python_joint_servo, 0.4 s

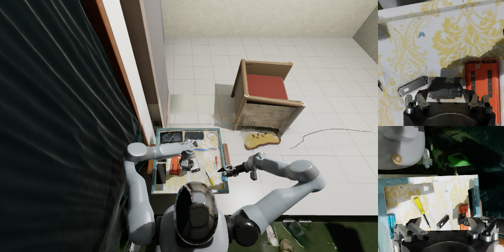R joints -116 -35 37 96 -45 37 37, 368 -218 151, 1 77 -64, 9 64 76, 91. L joints -32 -74 90 -83 14 -29 55, 462 22 52, -1 1 -100, 18 98 0, 68. Camera -81 30 1390, 57 -2 -82, -2 -100 1
right.servo_j([-2.023, -0.613, 0.638, 1.672, -0.780, 0.638, 0.642])
right.gripper.move(0.091)
left.servo_j([-0.558, -1.289, 1.570, -1.445, 0.252, -0.509, 0.960])
left.gripper.move(0.068)

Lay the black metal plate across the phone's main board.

right.gripper.move(0.092)
left.servo_j([-0.436, -1.474, 1.426, -0.950, 0.070, -0.439, 1.129])
left.gripper.move(0.028)
